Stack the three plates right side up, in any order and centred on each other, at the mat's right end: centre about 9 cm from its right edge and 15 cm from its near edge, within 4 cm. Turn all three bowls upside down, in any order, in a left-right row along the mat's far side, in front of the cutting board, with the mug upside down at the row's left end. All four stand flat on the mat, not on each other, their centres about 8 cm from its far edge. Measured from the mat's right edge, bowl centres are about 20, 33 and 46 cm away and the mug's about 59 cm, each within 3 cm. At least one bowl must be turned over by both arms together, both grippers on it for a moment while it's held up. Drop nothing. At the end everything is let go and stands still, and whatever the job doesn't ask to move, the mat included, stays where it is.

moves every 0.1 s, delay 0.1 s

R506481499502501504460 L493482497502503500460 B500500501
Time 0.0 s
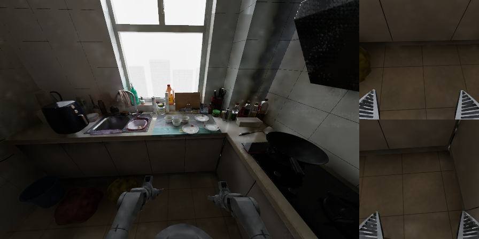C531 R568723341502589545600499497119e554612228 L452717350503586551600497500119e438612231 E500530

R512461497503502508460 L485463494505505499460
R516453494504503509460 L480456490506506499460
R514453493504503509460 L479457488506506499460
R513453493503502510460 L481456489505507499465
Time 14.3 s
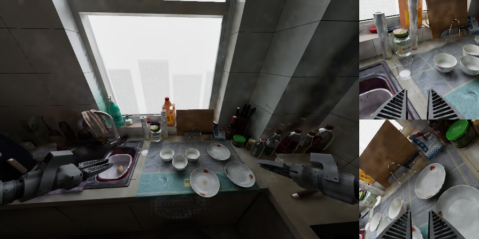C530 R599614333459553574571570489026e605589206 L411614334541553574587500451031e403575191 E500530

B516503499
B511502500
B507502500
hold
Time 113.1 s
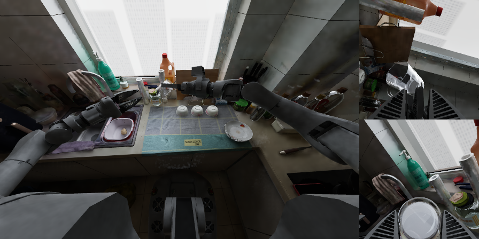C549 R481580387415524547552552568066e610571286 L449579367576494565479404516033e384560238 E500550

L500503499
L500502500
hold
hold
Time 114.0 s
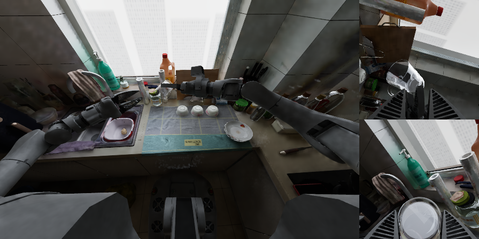C549 R481581388415525547553552567066e608571287 L449579367576495564479404517033e384558238 E500550

R486542535502500487490e463508526
R480552538501500483490e451507532
R476560537501499480490e442503534
R475563532500498477490e435497533
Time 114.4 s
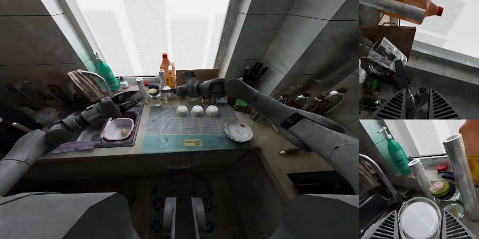C549 R476601402423542548563539567066e593574297 L449579367576495564479404517033e384558238 E500550

R477562525499498475490e432491531
R482556517499498474490e433486525
R489546510499498475490e438483519
R495534505499498478490e446482513
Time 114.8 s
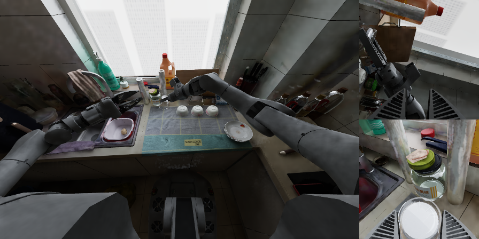C549 R471628411442567545571515568066e569571308 L449579367576495564479404517033e384558238 E500550

R498522502500498482490e459484508
R499511500500499489490e474489504
R499502501501500495490e489495501
R501500503
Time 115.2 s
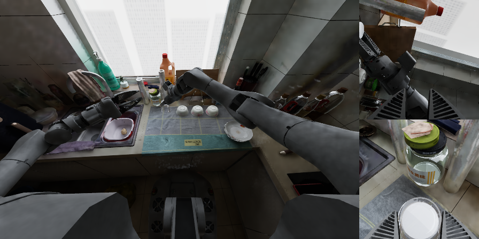C549 R470636412456579544572501570066e555566311 L449579367576495564479404517033e384558238 E500550

R502500502
hold
R502500501
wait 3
R501506501
R501512501
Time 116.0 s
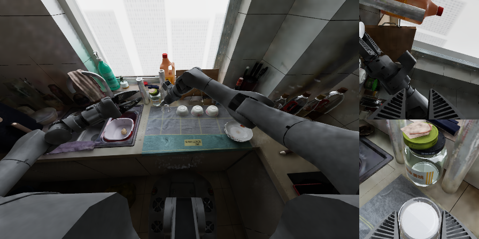C549 R470636412457579545572500570066e554566311 L449579367576495564479404517033e384558238 E500550

R501513501
R499511500
R499511500
R499510500
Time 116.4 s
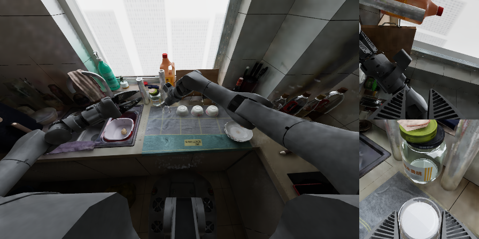C549 R471640413458579545572499569066e554567310 L449579367576495564479404517033e384558238 E500550

R499509500
R499505500500500501527
R499502499499500501527
R500501499499500500526
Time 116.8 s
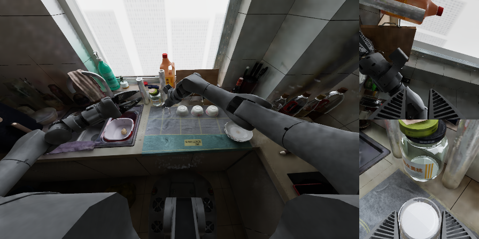C549 R471643413457579544572500569076e553567310 L449579367576495564479404517033e384558238 E500550

R500501500500500500505
hold
hold
hold
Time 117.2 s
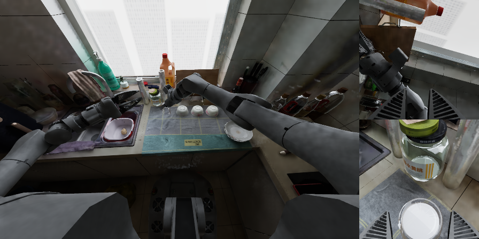C549 R471643413457579544572500569090e554568310 L449579367576495564479404517033e384558238 E500550

R505478495
R510455490
R519451482503499503500
R527458475505499505500
R536470468506500505500
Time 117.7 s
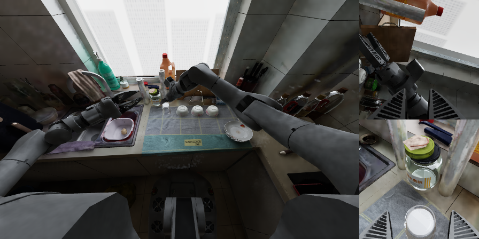C549 R475625409454575547572500570090e563569309 L449579367576495564479404517033e384558238 E500550

R538474466506500505500e562519474
R538478463505500506500e566512471
R542474470507501506500
R527487480504500503500
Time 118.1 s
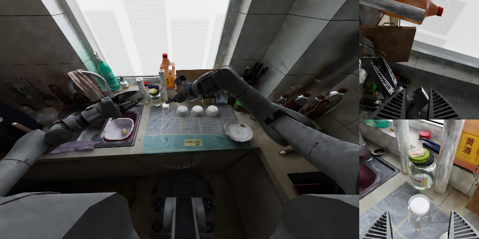C549 R488612397448566554572500570090e584576300 L449579367576495564479404517033e384558238 E500550

R510502489
R500502496
R498501497
R498501497
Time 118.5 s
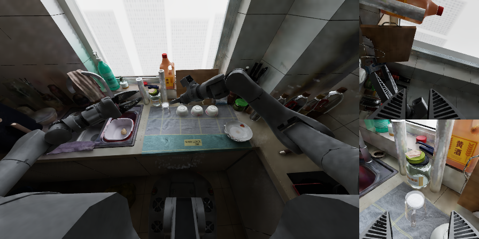C549 R493610394447564556572499570090e592577295 L449579367576495564479404517033e384558238 E500550

R499500497
R499500498
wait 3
R501501500e500502498
R507503501499501502500e502504494
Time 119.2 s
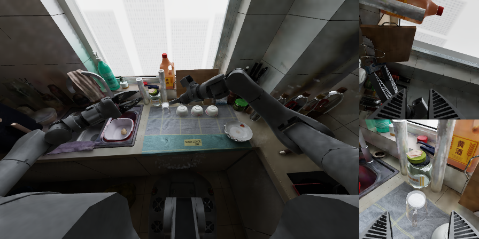C549 R493610393446564555572500570090e592577295 L449579367576495564479404517033e384558238 E500550

R516505504499503503500e506508488
R527510505498504504500e509511481
R536514504497505505500e511513475
R546520502497506505500e514514469
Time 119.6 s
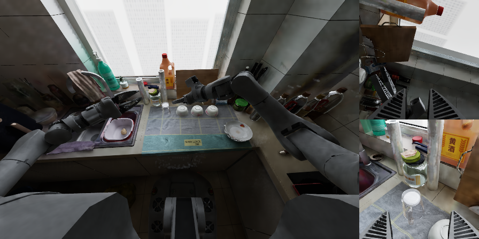C549 R500611395445562555574506567091e594580290 L449579367576495564479404517033e384558238 E500550

R555525498496506504500e517514464
R566529493496506503500e519512459
R576533488496506501500e520510454
R582536479496505499500e522507451
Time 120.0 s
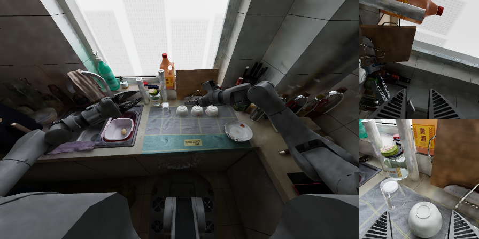C549 R523617395446561558579513561091e601584276 L449579367576495564479404517033e384558238 E500550

R586536470495504497500e523502449
R590535461494504495500e524497448
R590533454494503493500e523492449
R587529447493501491500e523487450
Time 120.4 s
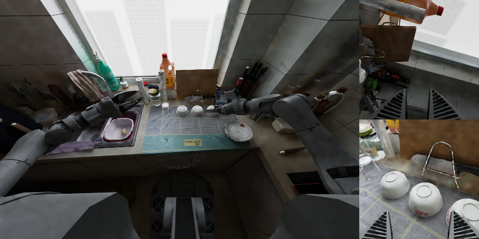C549 R559627385452565558583512555091e610584258 L449579367576495564479404517033e384558238 E500550

R582523442492499490500e522483454
R577516440492498489500e521479458
R569512440491497489500e519476462
R560508441490496489500e518475468
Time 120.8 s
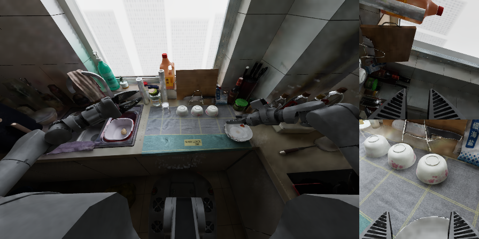C549 R592632364461576552584506555091e618577241 L449579367576495564479404517033e384558238 E500550

R553502446491495490500e515475474
R544498451491495490500e513476478
R536497458492496491500e511479483
R528497466493497493500e508482487
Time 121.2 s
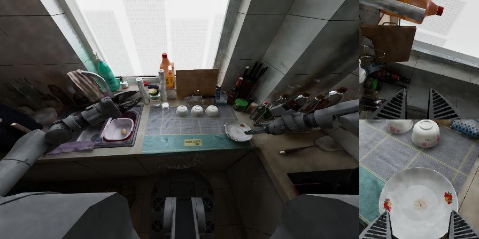C549 R612630345469586541581501559091e624568232 L449579367576495564479404517033e384558238 E500550

R520498475495498495500e506487491
R512499485497498497500e504492495
R506500494e502497499
R504500499
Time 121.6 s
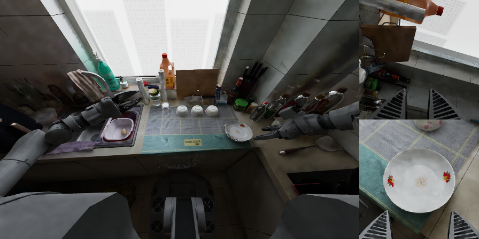C549 R618629336472589535579501562091e626564228 L449579367576495564479404517033e384558238 E500550

R504500501
R503500501
R503499501
R502499501
hold
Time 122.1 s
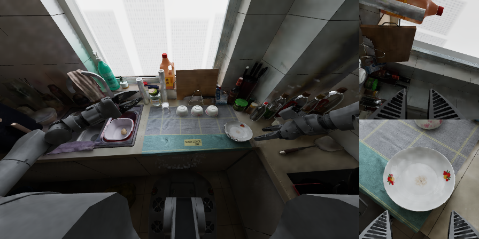C549 R618629336472590535579501562091e626564228 L449579367576495564479404517033e384558238 E500550

hold
hold
R500506500500500500460
R500512500500500500460
R500515501500501500460
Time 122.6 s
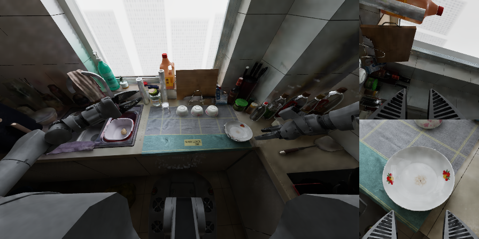C549 R619630336472590534579500562061e626563228 L449579367576495564479404517033e384558238 E500550

R501515501500501500486e502494497
R501515501500500500494e503492497
R500517498
R498517498
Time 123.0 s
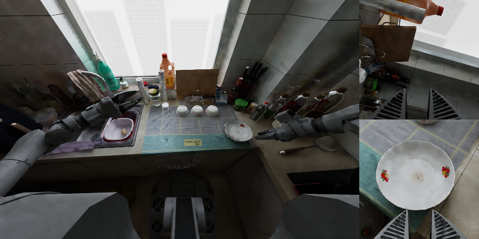C549 R620636337473590535579500561032e626563227 L449579367576495564479404517033e384558238 E500550

R497511499
R497510501
R498513501
R498514501
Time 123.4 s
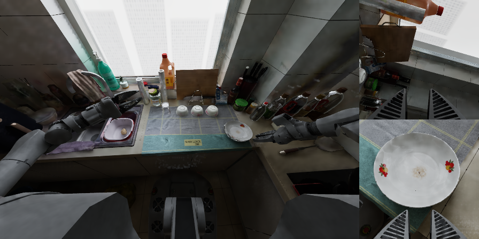C549 R619642336473590534579500562032e626564227 L449579367576495564479404517033e384558238 E500550

R498514501
R498514501
R499514501
R499514502
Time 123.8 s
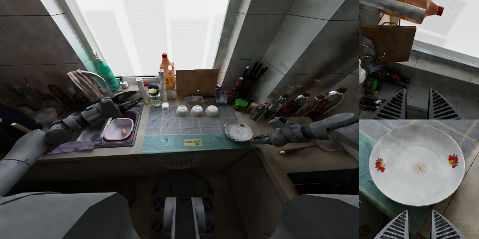C549 R619647336473590534579500562032e625565227 L449579367576495564479404517033e384558238 E500550

R499511502
R499510503
R498512504
R498508503
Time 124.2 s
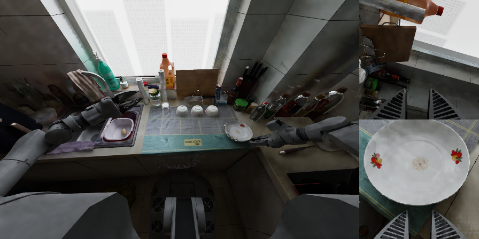C549 R619652337473590534579501562032e624567227 L449579367576495564479404517033e384558238 E500550

R497502506
R495501507
R493500509
R492499509
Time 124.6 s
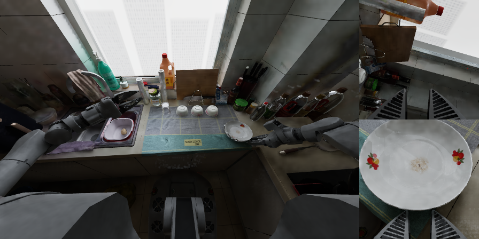C549 R618654338473590534579500562032e624568229 L449579367576495564479404517033e384558238 E500550

R492498509
R492499509
R491498510
R491498510e503497508
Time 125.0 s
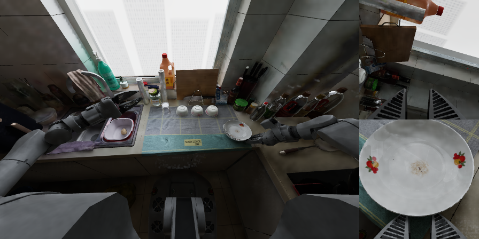C549 R616654341473590534579500561032e624568231 L449579367576495564479404517033e384558238 E500550

R492498510
R493498509
R495499506
R497499504
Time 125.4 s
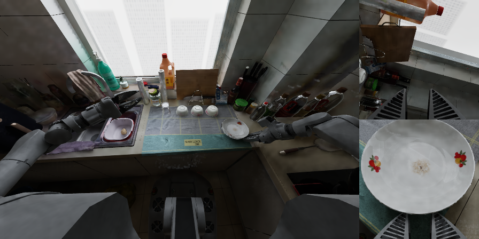C549 R613654344473590534579500562032e625568234 L449579367576495564479404517033e384558238 E500550

R501496497
R504493492
R504495489
R505479485
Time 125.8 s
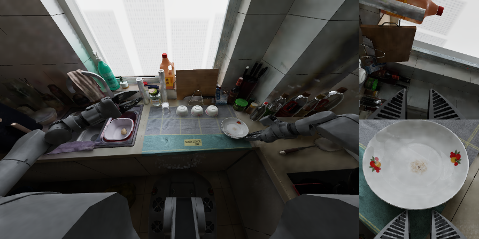C549 R615652344473590535579500561032e626566233 L449579367576495564479404517033e384558238 E500550

R509460483
R508454480
R505454480
R501475487
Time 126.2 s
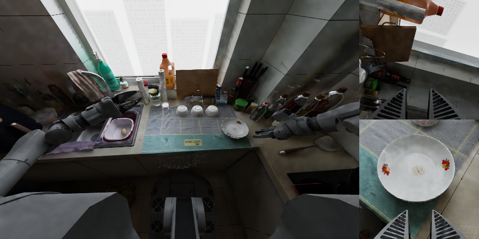C549 R618634340473589536579499561032e627562229 L449579367576495564479404517033e384558238 E500550

R499496492
R499503496
R499502498
R499502498
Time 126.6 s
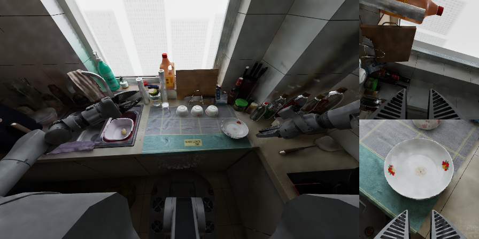C549 R619630338473590535579500561032e628560228 L449579367576495564479404517033e384558238 E500550

R499501499
hold
hold
hold
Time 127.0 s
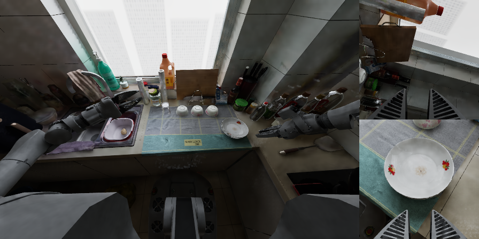C549 R619630337473590535579500561032e628560228 L449579367576495564479404517033e384558238 E500550

hold
hold
hold
hold
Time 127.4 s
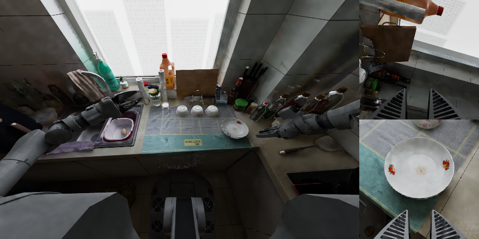C549 R619630337473590535579500561032e628560228 L449579367576495564479404517033e384558238 E500550

hold
hold
hold
hold
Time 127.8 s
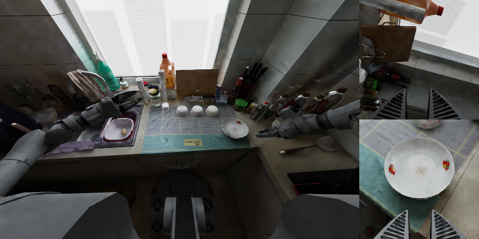C549 R619630337473590535579500561032e628560228 L449579367576495564479404517033e384558238 E500550

done
